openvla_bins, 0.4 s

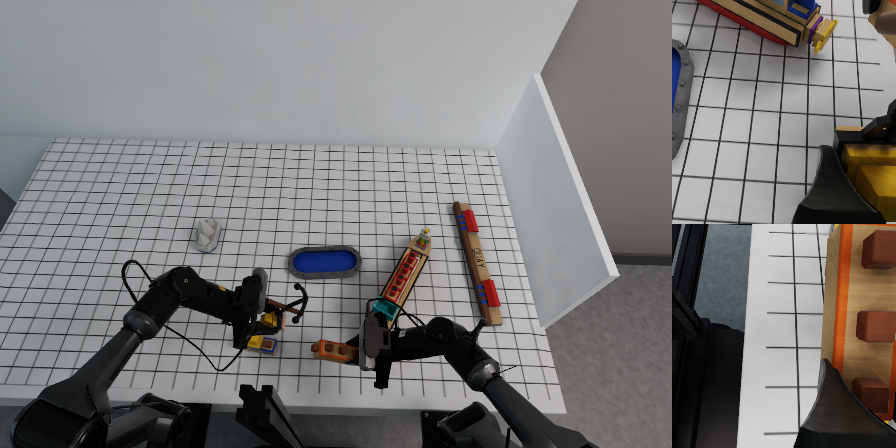R 36 271 836, -72 35 60, 4 -84 55, 31. L -132 202 839, 68 42 60, 0 82 -57, 38. Camera 988, 2 -54 -84

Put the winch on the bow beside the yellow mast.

128 128 129 128 128 128 46 143 138 102 133 156 112 64
